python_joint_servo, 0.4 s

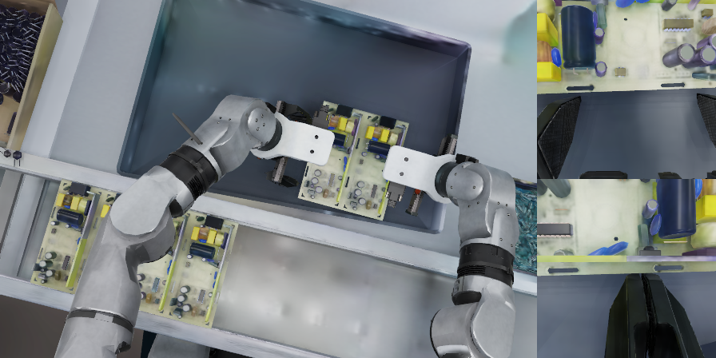R joints -60 -38 43 60 -1 -15 58, 370 -157 16, 26 46 -85, 96 -6 27, 0. L joints -76 19 -70 57 -19 9 -57, 352 -9 18, 5 -50 -86, -99 6 -9, 82. Camera 152 -1 851, 18 4 -98, 23 -97 0
right.servo_j([-1.044, -0.664, 0.755, 1.045, -0.011, -0.262, 1.017])
right.gripper.move(0.000)
left.servo_j([-1.330, 0.333, -1.228, 0.987, -0.339, 0.164, -1.000])
left.gripper.move(0.082)

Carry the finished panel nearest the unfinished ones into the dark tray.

right.servo_j([-1.029, -0.735, 0.753, 0.849, -0.007, -0.103, 1.062])
left.servo_j([-1.344, 0.421, -1.228, 0.814, -0.352, 0.297, -1.008])
